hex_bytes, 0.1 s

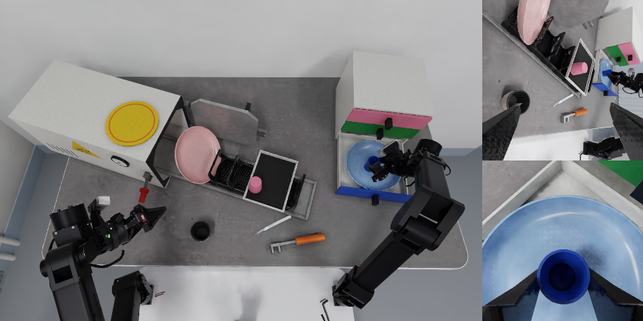R 465 927 420, -33 82 47, 83 1 56, 43. L -218 703 177, 60 58 55, 65 -75 9, 87. Camera 982, 0 91 42, 100 0 0

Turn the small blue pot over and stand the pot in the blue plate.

8008008007FD8007EC8D9800800800800800800000
